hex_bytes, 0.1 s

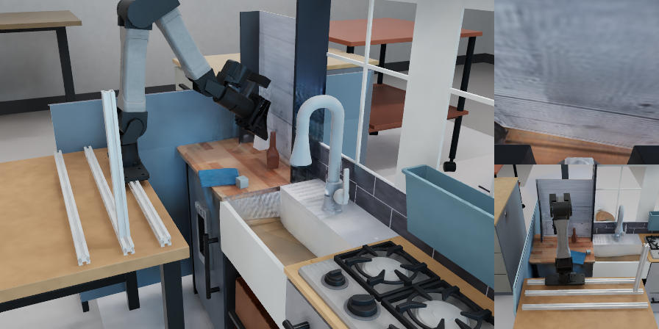R 40 473 1351, 70 57 42, 51 0 -86, 26. Camera 534, 0 38 92, 100 0 0

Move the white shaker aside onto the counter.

7E980E7E5800800800FFF
